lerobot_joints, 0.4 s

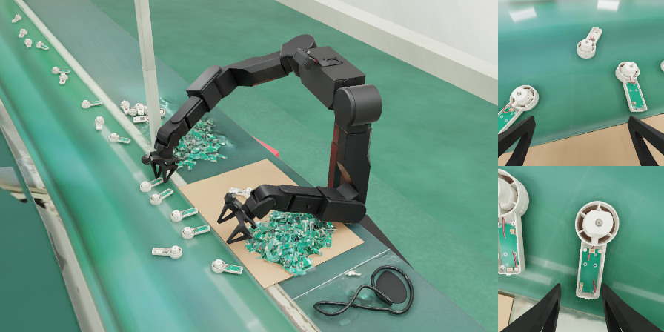R joints -62 31 83 -66 -73 -7 56, 569 -187 24, 26 15 -95, 49 -87 0, 42. L joints 2 -5 1 108 6 0 -57, 449 226 66, 80 -2 -60, -2 -100 1, 99. Camera 823 1487 1213, -28 -78 -56, -94 34 0
{"right_j1.pos": -62.3, "right_j2.pos": 31.0, "right_j3.pos": 82.9, "right_j4.pos": -66.0, "right_j5.pos": -72.9, "right_j6.pos": -6.8, "right_j7.pos": 56.2, "right_grip.pos": 42, "left_j1.pos": 2.5, "left_j2.pos": -4.9, "left_j3.pos": 0.7, "left_j4.pos": 107.8, "left_j5.pos": 5.9, "left_j6.pos": -0.1, "left_j7.pos": -56.9, "left_grip.pos": 99}

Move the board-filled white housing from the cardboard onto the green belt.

{"right_j1.pos": -64.6, "right_j2.pos": 36.3, "right_j3.pos": 80.7, "right_j4.pos": -81.5, "right_j5.pos": -72.8, "right_j6.pos": -15.4, "right_j7.pos": 61.7, "right_grip.pos": 44, "left_j1.pos": 2.5, "left_j2.pos": -4.9, "left_j3.pos": 0.7, "left_j4.pos": 107.8, "left_j5.pos": 5.9, "left_j6.pos": -0.1, "left_j7.pos": -56.9, "left_grip.pos": 99}
